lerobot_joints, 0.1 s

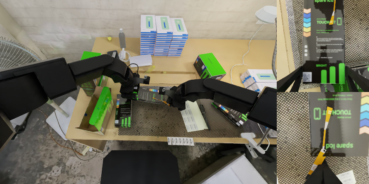R joints -37 38 72 -84 -38 32 44, 475 -133 74, 6 37 -93, 99 -17 0, 0. L joints 52 -22 -80 68 37 -48 -39, 524 29 106, -6 -40 -91, -99 17 -1, 78. Torso joints 12. Base. Camera 217 23 647, 50 -1 -87, 0 -100 1
{"right_j1.pos": -37.2, "right_j2.pos": 37.8, "right_j3.pos": 71.7, "right_j4.pos": -83.5, "right_j5.pos": -37.7, "right_j6.pos": 31.9, "right_j7.pos": 44.4, "right_grip.pos": 0, "left_j1.pos": 51.8, "left_j2.pos": -21.6, "left_j3.pos": -80.0, "left_j4.pos": 68.1, "left_j5.pos": 37.4, "left_j6.pos": -48.2, "left_j7.pos": -39.0, "left_grip.pos": 78, "t1.pos": 11.7, "forward.pos": 0.0, "left.pos": 0.0, "turn_left.pos": 0.0}

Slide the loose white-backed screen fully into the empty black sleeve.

{"right_j1.pos": -37.2, "right_j2.pos": 37.2, "right_j3.pos": 71.7, "right_j4.pos": -83.5, "right_j5.pos": -37.9, "right_j6.pos": 31.5, "right_j7.pos": 45.1, "right_grip.pos": 0, "left_j1.pos": 51.8, "left_j2.pos": -21.6, "left_j3.pos": -79.9, "left_j4.pos": 68.3, "left_j5.pos": 37.7, "left_j6.pos": -48.1, "left_j7.pos": -39.2, "left_grip.pos": 60, "t1.pos": 11.7, "forward.pos": 0.0, "left.pos": 0.0, "turn_left.pos": 0.0}
